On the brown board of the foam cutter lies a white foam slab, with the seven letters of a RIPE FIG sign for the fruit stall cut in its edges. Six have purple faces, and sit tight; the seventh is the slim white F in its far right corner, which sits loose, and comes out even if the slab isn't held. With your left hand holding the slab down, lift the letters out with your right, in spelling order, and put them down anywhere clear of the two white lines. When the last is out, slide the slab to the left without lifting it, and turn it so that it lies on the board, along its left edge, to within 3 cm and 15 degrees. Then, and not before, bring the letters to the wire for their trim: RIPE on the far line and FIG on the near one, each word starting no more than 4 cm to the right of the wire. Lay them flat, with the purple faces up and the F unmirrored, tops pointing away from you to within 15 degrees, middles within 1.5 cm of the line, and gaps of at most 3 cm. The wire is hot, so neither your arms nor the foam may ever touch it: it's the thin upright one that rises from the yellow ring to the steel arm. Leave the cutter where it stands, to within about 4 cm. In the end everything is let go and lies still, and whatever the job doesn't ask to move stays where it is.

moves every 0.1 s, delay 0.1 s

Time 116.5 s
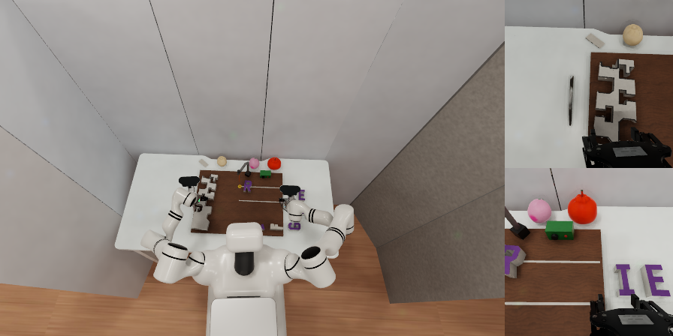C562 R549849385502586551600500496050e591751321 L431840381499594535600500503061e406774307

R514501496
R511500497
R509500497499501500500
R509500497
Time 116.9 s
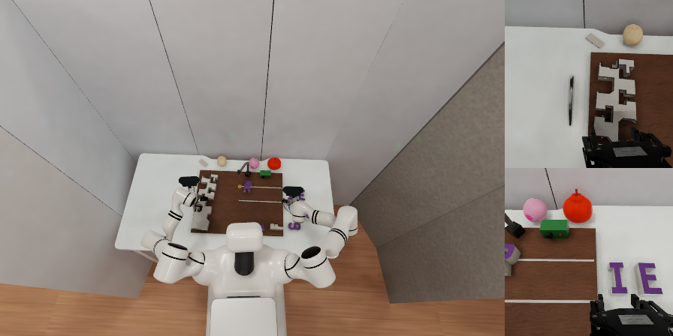C562 R553849383502586551600500496050e593750319 L431840381499594535600500503061e406774307

R510500498e506502491
R509500497e506503491
R506501497
R503500499
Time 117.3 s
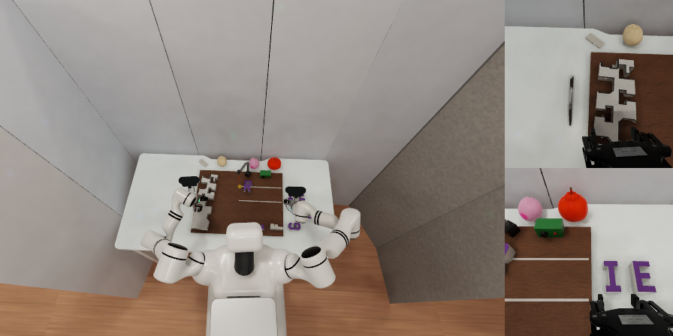C562 R556849383502587550600500496050e595751317 L431840381499594535600500503061e406774307

R502500500
R502500500
R502499500
R503499500
R502500500
hold
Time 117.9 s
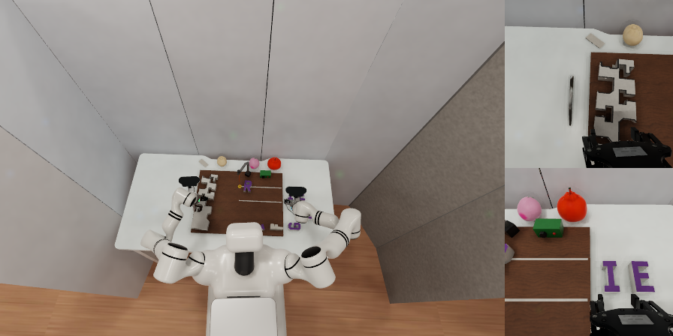C562 R556849383502587550600500496050e595750317 L431840381499594535600500503061e406774307

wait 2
R501511507
R502522513
R499525514
R496523514
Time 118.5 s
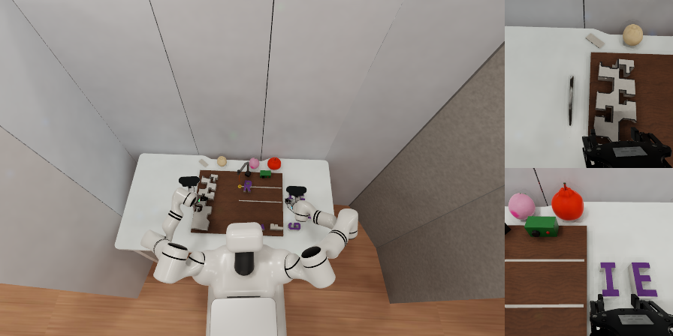C562 R558853385503586550600499495050e594752317 L431840381499594535600500503061e406774307

R495517510
R495511505
R496505502500499500469
R498502501500499500469
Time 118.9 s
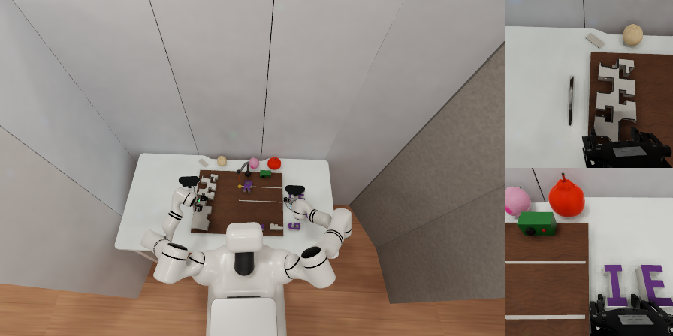C562 R558860390503586550600500495044e589757319 L431840381499594535600500503061e406774307

R498500501500500500481
R498500500500500500490
R498500500500500500490
R498500500500500500490
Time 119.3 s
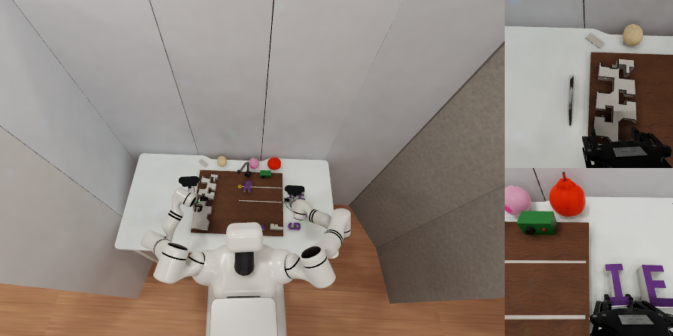C562 R557861390503586550600499496030e589757319 L431840381499594535600500503061e406774307

R498495500
R498490500
R501479502
R504471502e512485498
R504469503e512485498
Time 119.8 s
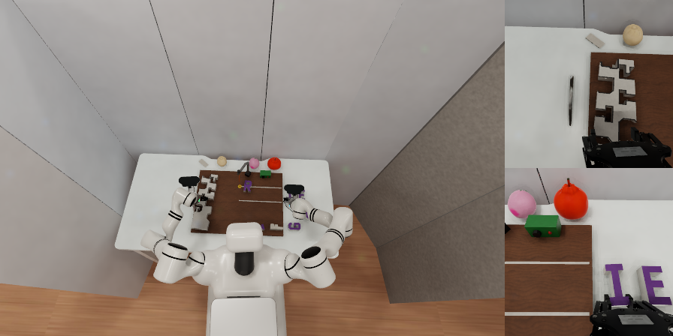C562 R556855389502587550600500496030e590754320 L431840381499594535600500503061e406774307

R506473500
R505484501
R504493503
R503499500
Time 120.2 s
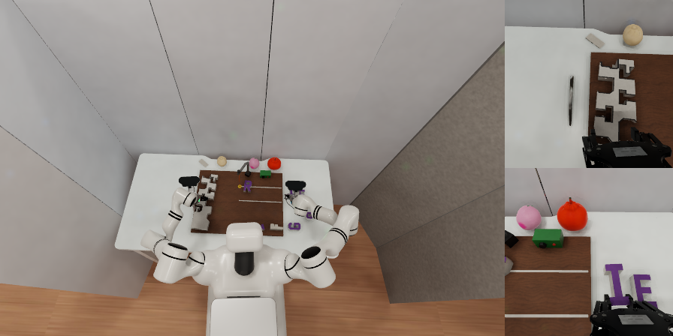C562 R556847390502587550600500496030e593749320 L431840381499594535600500503061e406774307

R502499500
R502499500
R502499501
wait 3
R489501504
R476503508
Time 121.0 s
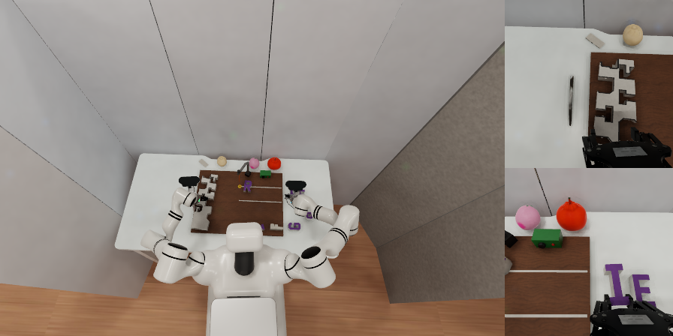C562 R557847390503586550600499495030e592750320 L431840381499594535600500503061e406774307

R464505509500500501490
R462505509
R463505508
R462505508500500501490
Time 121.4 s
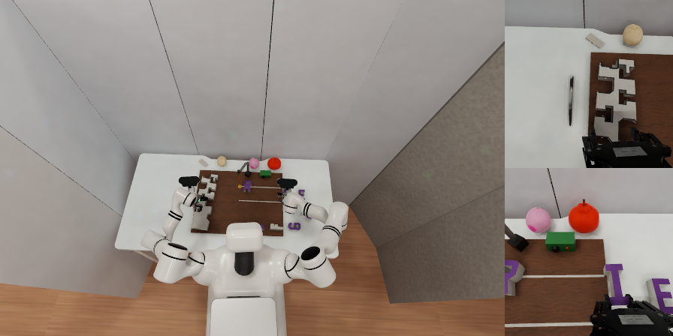C562 R546848393504586550600499494030e584753326 L431840381499594535600500503061e406774307

R463505508
R462505508500500501490
R463505507
R462506507499500501490
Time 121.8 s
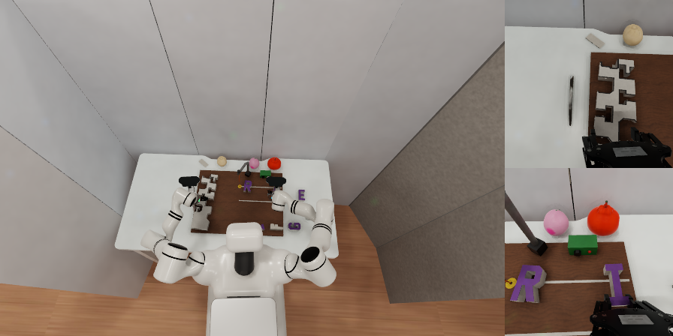C562 R533850397504586551600499493030e572757330 L431840381499594535600500503061e406774307

R462506507
R463505506500500501490e464509503
R474503503e477507500
R479504501
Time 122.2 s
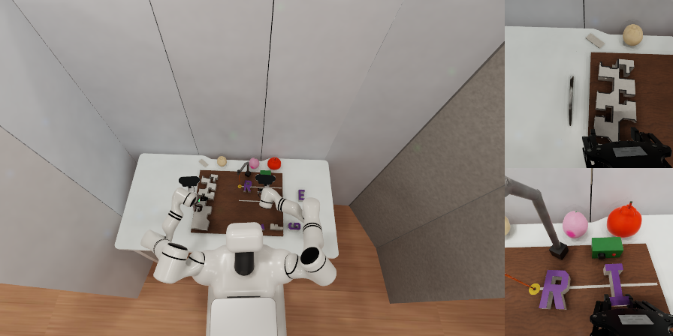C562 R520851400504586551600500492030e559759332 L431840381499594535600500503061e406774307

R481504503
R477503503500500501490
R481503501
R486505500
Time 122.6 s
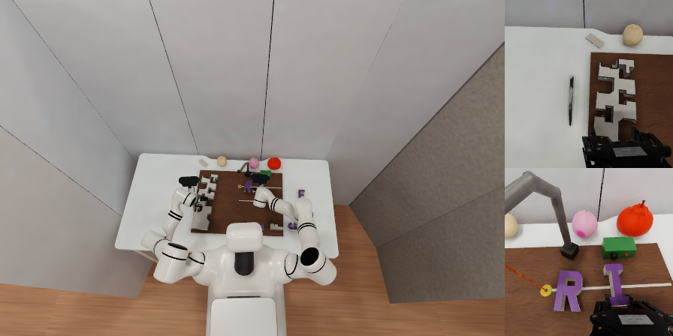C562 R514852402505586550600500491030e551760332 L431840381499594535600500503061e406774307

R490507500
R491508499
R491507499
R491507499e488497501
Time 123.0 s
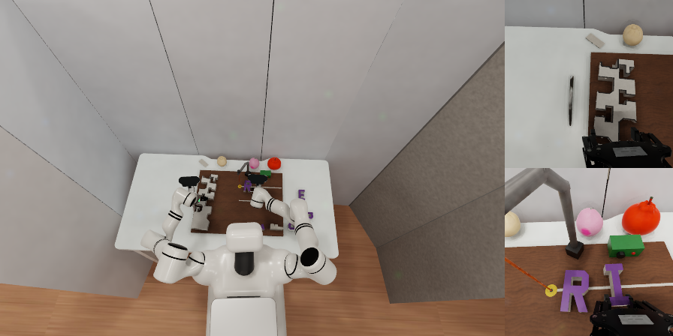C562 R511855402505586550600500491030e547760332 L431840381499594535600500503061e406774307

R492506500e487496502
R492503501
R495502499500500500514
R496502498499500500509
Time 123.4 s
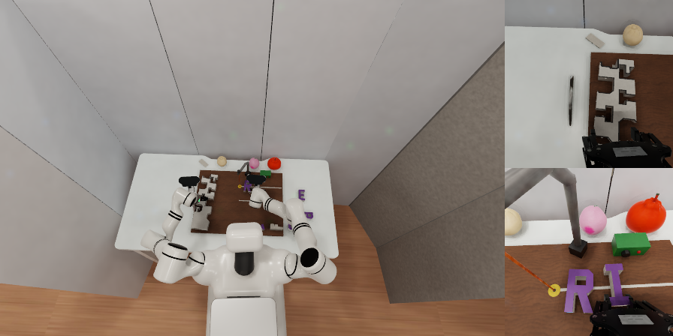C562 R510856402505586550600500490031e544759332 L431840381499594535600500503061e406774307

R497501498499499500505
R497501499
R498501499
hold
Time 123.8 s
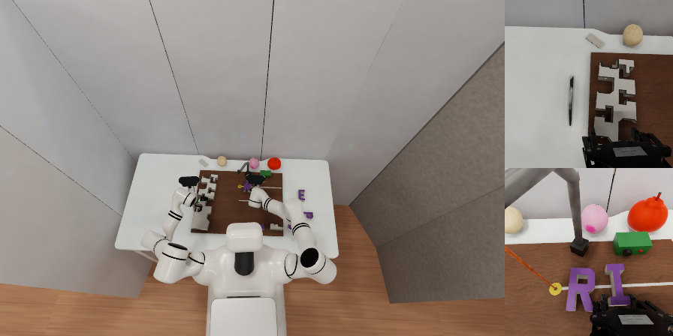C562 R509857402505587550600499491039e543759332 L431840381499594535600500503061e406774307

R498501499
hold
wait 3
R500486499500502500500
R500472499500504500500
